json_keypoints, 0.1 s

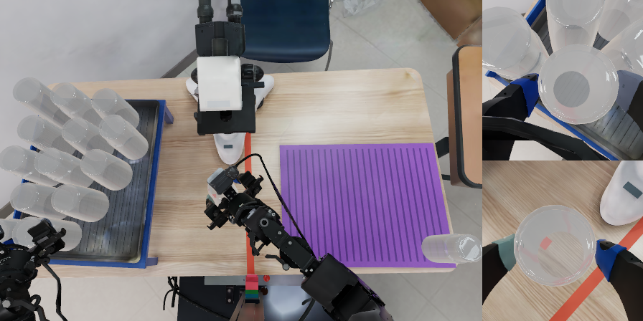R 296 72 111, 51 50 -70, 69 -72 0, 67. L 182 433 257, 59 38 -71, 54 -84 -1, 60. Camera 141 -13 868, 29 4 -96, 0 -100 -5
{"right": {"points": [233.9, 12.0, 194.9, 265.6, 102.8, 111.0, 325.7, 40.4, 111.0]}, "left": {"points": [111.4, 386.5, 342.8, 203.4, 398.9, 257.0, 160.5, 466.3, 257.8]}}

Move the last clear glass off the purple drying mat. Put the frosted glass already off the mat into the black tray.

{"right": {"points": [232.1, 12.2, 187.0, 267.1, 97.3, 102.3, 316.7, 47.4, 101.9]}, "left": {"points": [110.8, 387.4, 331.8, 198.2, 405.1, 245.2, 162.9, 460.0, 245.3]}}
